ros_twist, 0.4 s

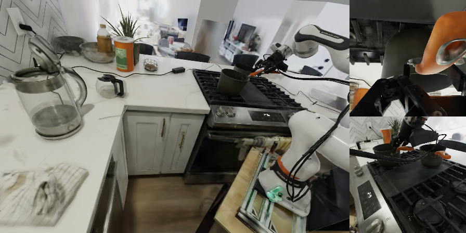R 463 389 182, -58 37 -73, -55 -83 1, 58. Camera -642 217 467, 64 45 -62, 66 -74 15

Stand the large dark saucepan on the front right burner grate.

twist: {linear: {x: -0.010, y: 0.006, z: -0.026}, angular: {x: 0.00, y: -0.01, z: 0.00}}
gripper: {position: 0.057}
